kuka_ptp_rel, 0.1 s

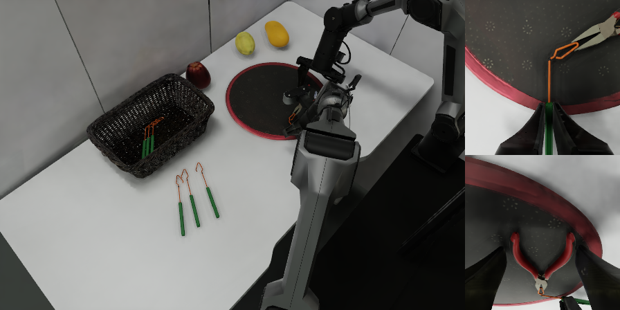R joints -3 118 -71 23 54 64, 353 -259 21, -7 34 -94, -99 -17 1, 73. L joints -61 132 -98 20 50 -50, 281 -112 22, 31 -9 -95, -33 -94 -1, 7. Camera -14 451 839, 38 -39 -84, -71 -71 1

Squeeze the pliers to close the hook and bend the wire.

R: PTP_REL {A1 -0.02, A2 -1.16, A3 -0.35, A4 -0.41, A5 1.29, A6 0.74}
R: GRIP(73.9)
L: PTP_REL {A1 0.19, A2 -1.93, A3 0.88, A4 -0.34, A5 0.96, A6 0.57}
L: GRIP(0.0)
